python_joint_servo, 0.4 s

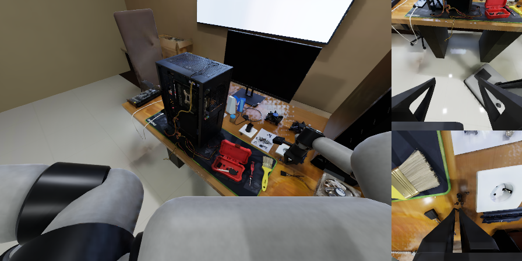R joints -6 58 -16 -105 -11 62 -60, 433 -401 23, 0 1 -100, 63 -78 0, 8. L joints 23 117 -55 -105 46 -64 -6, 200 397 87, 63 -48 -61, -61 -80 0, 89. Torso joints 658. Base. Camera 62 61 634, 70 0 -72, 0 -100 0
right.servo_j([-0.098, 1.018, -0.272, -1.828, -0.195, 1.079, -1.054])
right.gripper.move(0.008)
left.servo_j([0.393, 2.040, -0.952, -1.829, 0.811, -1.119, -0.105])
left.gripper.move(0.089)
torso.move(0.658)
base.move(0.000, 0.000, 0.000)

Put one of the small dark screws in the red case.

right.servo_j([-0.086, 1.158, -0.382, -2.183, -0.200, 1.187, -1.033])
right.gripper.move(0.003)
left.gripper.move(0.090)
